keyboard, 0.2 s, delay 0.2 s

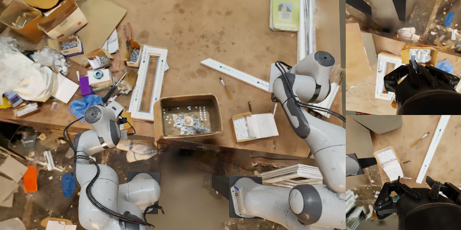R 515 974 328, 0 100 0, 20 0 98, 87. L -300 1086 183, 1 100 8, -99 2 -11, 12. Camera 1285, 0 98 20, 100 0 0

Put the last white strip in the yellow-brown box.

L> a22 f17 w5 q1 x12
